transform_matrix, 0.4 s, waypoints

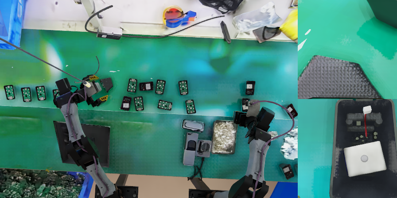R 422 -368 56, 43 2 -90, 0 -100 -3, 66. L 514 328 45, 43 -75 -50, -86 -51 3, 91. Camera 374 98 1489, 7 0 -100, 5 -100 1
right matrix: 0.902 0.001 0.432 0.422 -0.010 -1.000 0.024 -0.368 0.432 -0.026 -0.901 0.056; gripper: 0.066
left matrix: 0.276 -0.860 0.430 0.514 -0.422 -0.510 -0.750 0.328 0.864 0.026 -0.503 0.045; gripper: 0.091

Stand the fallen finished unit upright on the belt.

right matrix: 0.893 0.001 0.451 0.385 -0.003 -1.000 0.008 -0.366 0.451 -0.009 -0.892 0.135
left matrix: 0.275 -0.856 0.439 0.526 -0.417 -0.517 -0.748 0.316 0.866 0.022 -0.499 0.022; gripper: 0.092
